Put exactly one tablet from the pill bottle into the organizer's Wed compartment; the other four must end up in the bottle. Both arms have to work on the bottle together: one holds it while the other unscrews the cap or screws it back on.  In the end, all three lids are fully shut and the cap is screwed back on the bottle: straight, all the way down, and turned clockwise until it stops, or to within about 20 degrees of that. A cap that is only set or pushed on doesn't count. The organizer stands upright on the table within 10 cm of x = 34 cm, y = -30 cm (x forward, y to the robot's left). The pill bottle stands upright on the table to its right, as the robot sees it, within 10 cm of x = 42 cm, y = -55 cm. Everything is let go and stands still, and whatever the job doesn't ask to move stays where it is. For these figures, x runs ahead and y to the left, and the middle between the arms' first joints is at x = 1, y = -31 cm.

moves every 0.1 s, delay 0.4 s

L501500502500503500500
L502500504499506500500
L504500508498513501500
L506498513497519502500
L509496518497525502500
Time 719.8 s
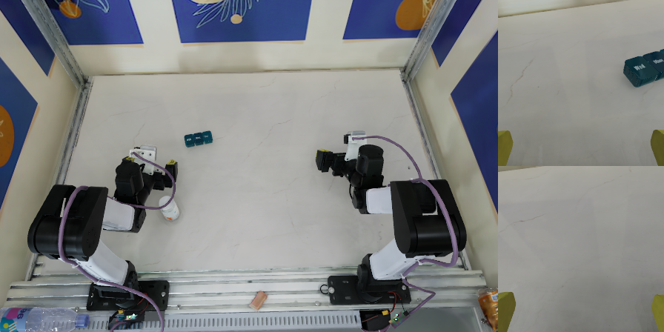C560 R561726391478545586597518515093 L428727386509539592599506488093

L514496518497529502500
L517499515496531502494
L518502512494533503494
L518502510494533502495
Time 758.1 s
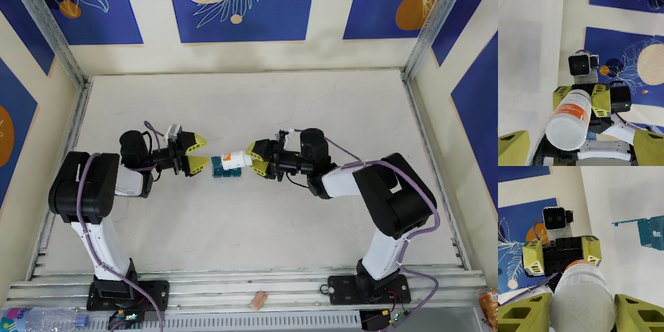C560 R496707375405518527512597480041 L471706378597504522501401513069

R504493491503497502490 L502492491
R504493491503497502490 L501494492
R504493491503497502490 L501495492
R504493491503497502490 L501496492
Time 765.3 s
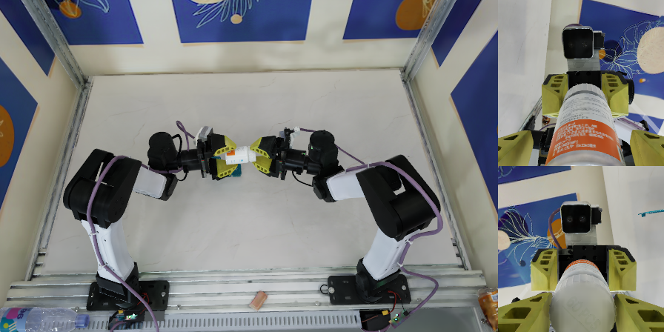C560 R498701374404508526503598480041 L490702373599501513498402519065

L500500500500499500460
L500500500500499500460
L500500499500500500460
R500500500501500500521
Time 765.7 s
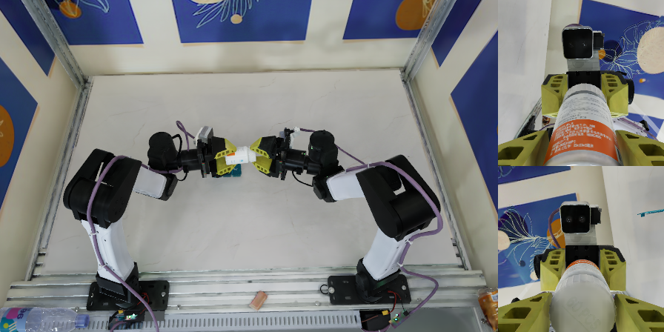C560 R498701374404508526503598480041 L490702373599501513498402519043

R500500501501500500521
R500500501501500500515
hold
hold
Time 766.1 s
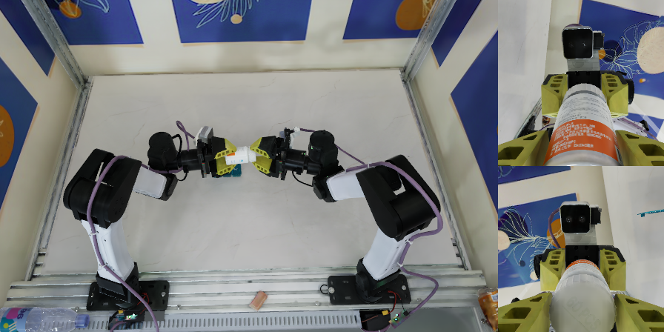C560 R498701374404508526503598480043 L490702373599501513498402519043

hold
R499500500500496501500
R499500499500491502500
R498500498500485503500
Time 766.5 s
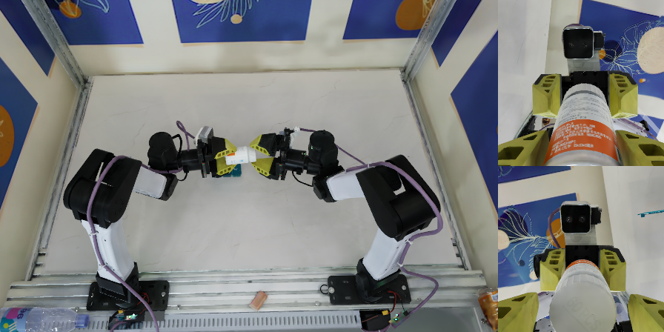C560 R498701374404508526503598481061 L490702373599501513498402519043

R499500500500482504500
R499501498499479505500
R498500495499477505500
R498500494499478504500
R499500493498479504500
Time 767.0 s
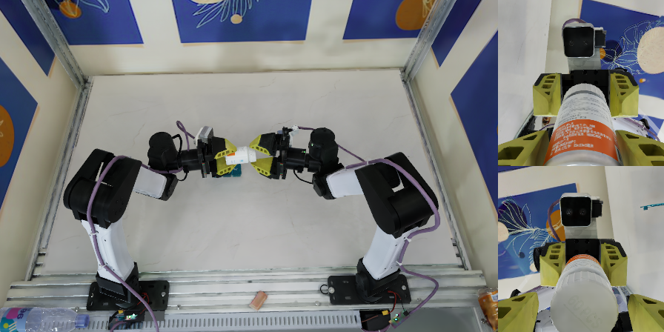C560 R498701374402507518503598481061 L490702373599501513498402519043

R500501494498485503500
R501503496497491501500
R502503498496495500500
R501503501497498500500
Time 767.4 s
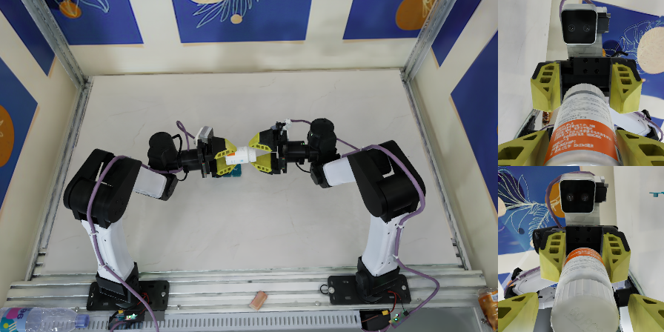C560 R497701374400502499503599483061 L490702373599501513498402519043

R501502503497499500500
R501503504497499500500
R501503504496500500500
R500504504496500500500
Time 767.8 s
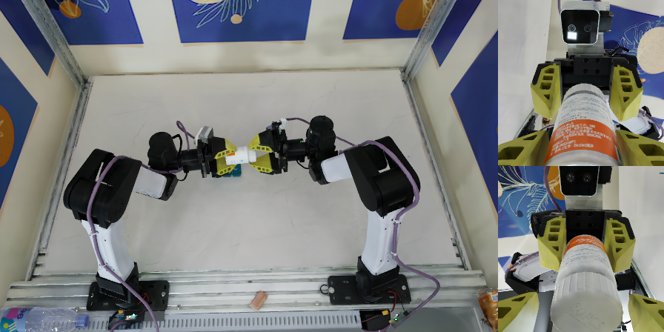C560 R497700372401501489502599484061 L490702373599501513498402519043

R500504504496500499500
R500505504496500499500
R500506505496500499500
R500506504496500499500
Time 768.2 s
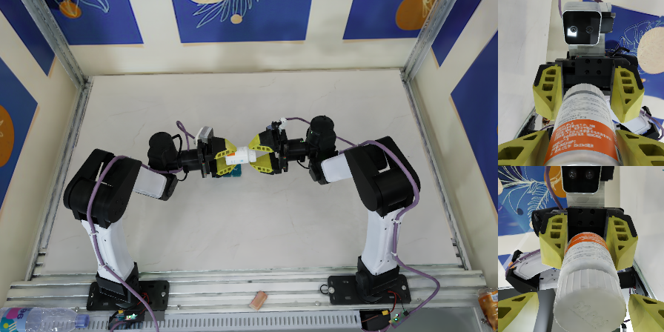C560 R497700371401500488502599484061 L490702372599501513498402519043

R500506504496500499500
R500506504496500499500
R500506504496500499500
R500506504496500499500
R500506504496500499500
R501505503496500499500
R501504502497500499500
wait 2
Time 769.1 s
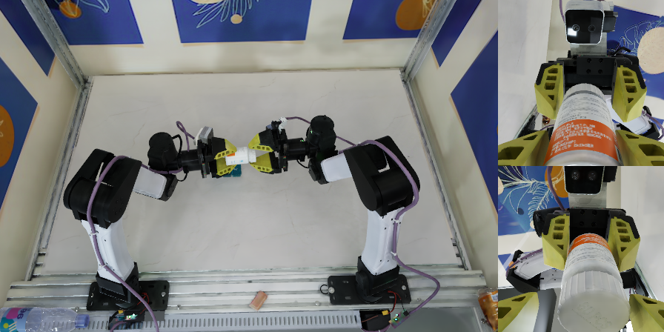C560 R497700372401500488502599484061 L490702372599501513498402519043

hold
hold
hold
hold
hold
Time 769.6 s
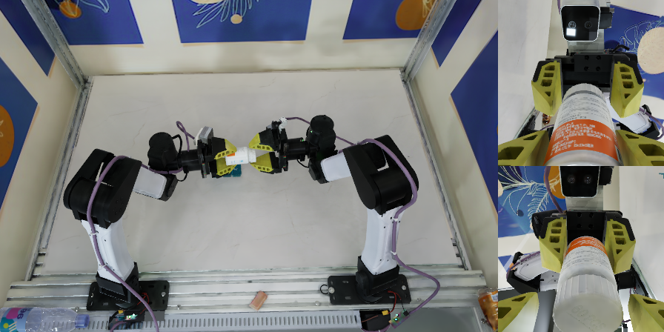C560 R497701372401500488502598483061 L490702372599501513498402519043

hold
hold
R500499500500500500460
R500499500500500500460
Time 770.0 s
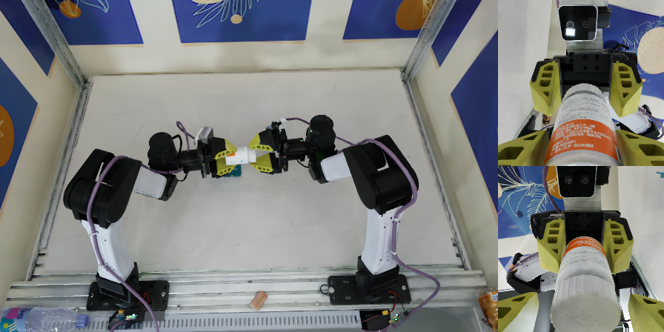C560 R497701372401500488503598481061 L490702372599501513498402519043

R500500500500500500460
R500499500500500500460
R500499500500500500460
R500499500500500500460
